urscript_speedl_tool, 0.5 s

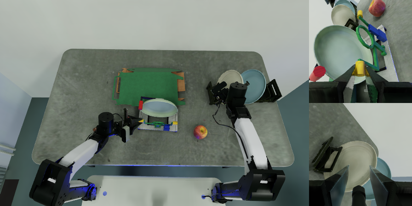R 380 742 452, 29 53 80, 64 -73 25, 35. L -57 832 310, 84 35 41, -4 80 -60, 16. Camera 959, 1 90 44, 100 -2 0

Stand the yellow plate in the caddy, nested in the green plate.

speedl(in_tool([-0.026, 0.043, 0.046, -0.09, -0.21, 0.16]), a=5) # right
rq_move(152) # right
speedl(in_tool([0.000, 0.000, 0.000, 0.00, 0.00, 0.00]), a=5) # left
rq_move(255) # left
